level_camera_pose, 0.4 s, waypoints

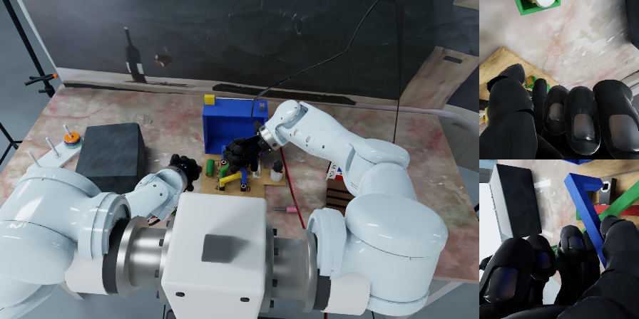R 11 826 666, -25 87 43, 84 -3 55, 9, tips -21 -132 200, 0 -150 183, -7 -127 124, 12 -123 117, 18 -112 91. L -123 837 592, 23 96 13, 0 -13 99, 22, tips -6 131 209, 9 151 197, 4 121 123, 13 120 110, 28 119 94. Camera 915, 2 77 64, 100 -3 0
R503706416475587543584497555009t500500500i500500500m500500500r500500500l500500500 L469709398523596513500487599022t500500500i500500500m500500500r500500500l500500500

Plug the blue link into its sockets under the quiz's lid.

R503710416475587543584497555002 L469709398523597513501487599025t501500500i500499499
